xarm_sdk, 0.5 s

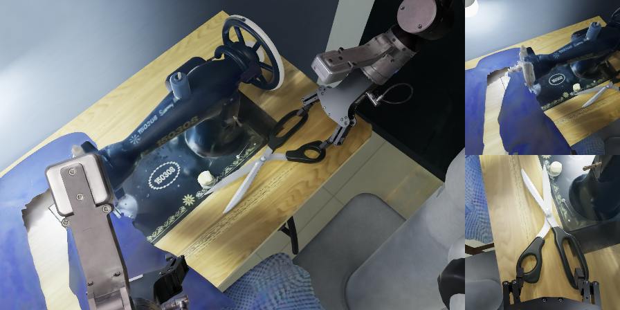R 302 29 45, 17 62 -77, 97 -26 1, 70. L 253 432 240, 50 -23 -84, -38 -92 3, 71. Camera 93 433 783, 33 -31 -89, -69 -73 0
right.set_servo_cartesian([302.1, 28.8, 44.6, 179.5, -39.8, 75.4])
right.set_gripper_position(840)
left.set_servo_cartesian([252.9, 431.6, 239.8, 178.3, -33.1, -21.4])
left.set_gripper_position(850)

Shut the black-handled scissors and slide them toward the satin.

right.set_servo_cartesian([310.7, 41.3, 31.5, 179.6, -39.7, 75.3])
right.set_gripper_position(752)
